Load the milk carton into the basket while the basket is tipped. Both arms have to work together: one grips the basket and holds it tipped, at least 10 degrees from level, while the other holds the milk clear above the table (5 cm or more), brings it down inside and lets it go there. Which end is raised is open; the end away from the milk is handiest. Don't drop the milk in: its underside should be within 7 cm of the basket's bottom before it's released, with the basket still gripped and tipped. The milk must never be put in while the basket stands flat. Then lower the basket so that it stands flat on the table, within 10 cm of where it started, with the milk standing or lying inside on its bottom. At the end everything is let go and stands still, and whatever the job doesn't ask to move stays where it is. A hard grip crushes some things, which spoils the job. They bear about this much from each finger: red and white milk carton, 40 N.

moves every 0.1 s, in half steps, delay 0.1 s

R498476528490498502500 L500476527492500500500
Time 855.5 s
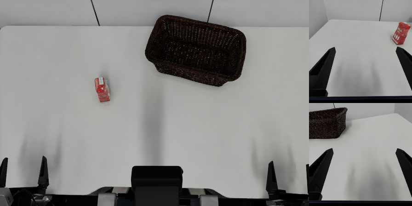C567 R583671279508502600599515492097 L414668285498500600600498502097

R497448557482496502500 L501450552484502499500
R496446572473496503492 L500448571476500500494
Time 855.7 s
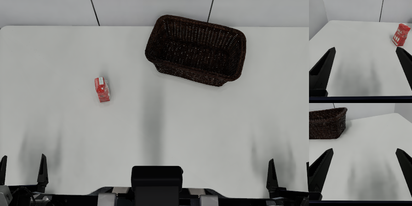C567 R583669281507506600599515492097 L414665287497502600600498503097

R496450572476498502492 L503458573476502500494
R497458571478498504491 L498468574476498500493
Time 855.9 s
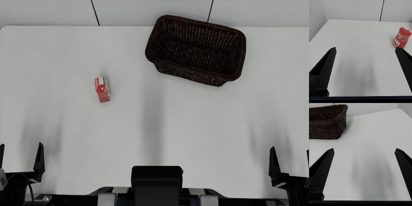C567 R583664288507515599598515491093 L414660294498509600600498503093

R493460572478496504495 L499474575476498500500
R499468575478500504494 L508484578477498498495
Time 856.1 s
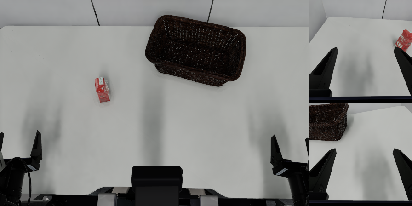C567 R582661294505522597598516491087 L413658300496516599600498504090

R494476578476498505500 L518492579479500500500
R489488580476498505493 L533502574479502500495
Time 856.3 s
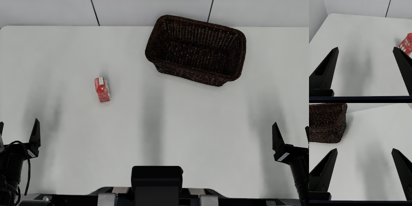C567 R582658301505530595598517490084 L413656307494523597600497506087

R487492580476500505495 L538508571479498500500
R485498579478500507493 L552514564482500499495
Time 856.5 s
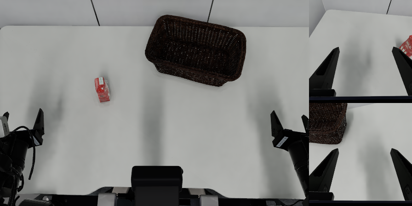C567 R581657308504538592598518488080 L415656313493530595600497509084

R481502580478500507495 L559518560482500499500
R479508579478502507494 L565520551482500499495
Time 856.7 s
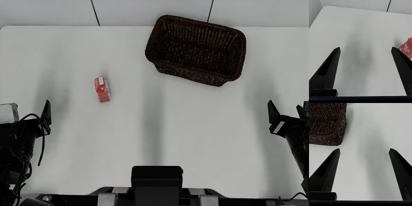C567 R580657315504545589597519486076 L419657319491535593599497511081

R477510579478500507500 L569520547483498501500
R475510578480500507493 L572522539485498502495
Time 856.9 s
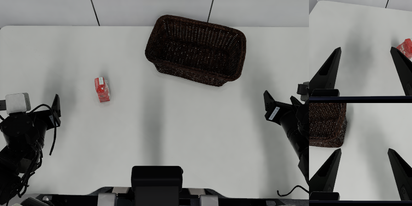C567 R578659322503553585596521484072 L425659323490540591599497513079

R475510578482502508495 L577522535485500502500
R472512578482502508493 L578522528486500501494
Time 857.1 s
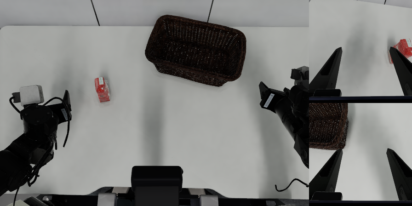C567 R576660329502558581596522481068 L431661327488545588599498515076

R472512578483504506500 L578520525486498501500
R473510571485502505494 L572518520489498500495
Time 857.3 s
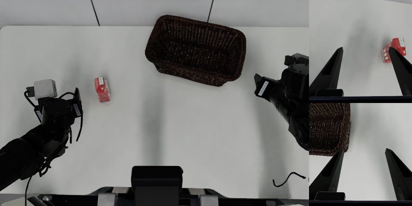C567 R574661336502564577595524478064 L437663329486549586599498517072

R474508563487502505500 L565514518492498500500
R482502540494502503500 L542508511
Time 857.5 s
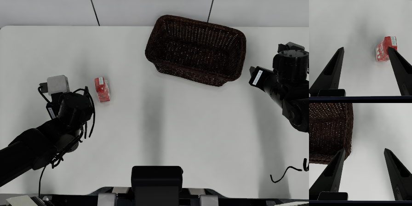C567 R572663342502568573594524476061 L443665330485552584598498519070

R483500533496500502500 L534506507496502502500
R484500532494500503500 L533506506494500500500
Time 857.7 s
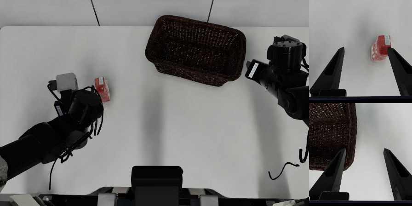C567 R571664346501570571594524475060 L446666331484554583598500519069

R488498527 L529502504
R490502523 L526504505
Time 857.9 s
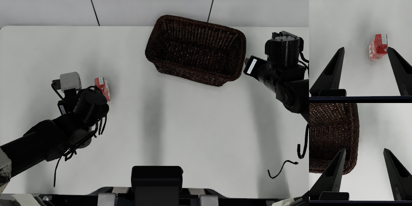C567 R570664348501571570593524474060 L449666332484555582598500519069

R488500522497500503500 L526502505499498499500
R488496519 L521500503
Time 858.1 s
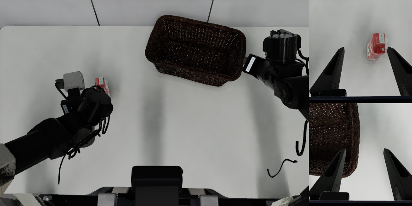C567 R569664350501572569593524473060 L450667332483555582598500520069

R489500517 L520502505
R491500516499500501500 L519502503
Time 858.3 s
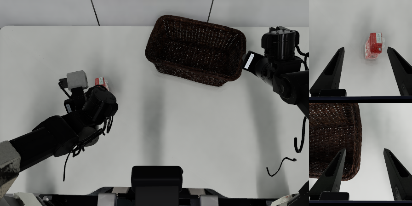C567 R569664351501573569593525472060 L452667332483556581598500521069

R491498513 L517502502
R491498513 L516502501497502500500
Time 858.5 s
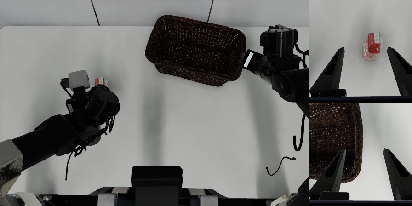C567 R568664352501573568593525472060 L453667332483556581598500521069

R489498515499500501500 L517500502
R489500517 L521500503499500499500
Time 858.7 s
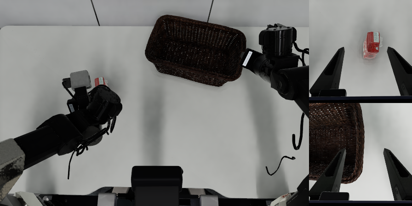C567 R568664353501573568593525472060 L453667332483557581598500521069

R490500520499500501500 L523502505
R492500514 L517502502
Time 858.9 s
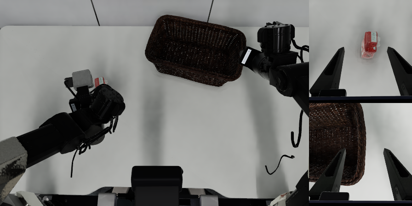C567 R567664354501574567592525471060 L455667332482557580598500521069

R495498509 L510500501
R494498503 L507498501
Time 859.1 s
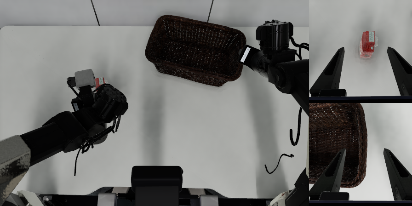C567 R567665355501574567592525471060 L456668333482557580598500521069

R494496503 L507498501
R494496503 L507498501
R496496504 L506498500
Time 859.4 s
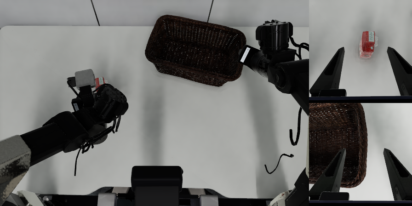C567 R567665355501575567592525471060 L456668333482557580598500521069

R497498503 L504500501
hold
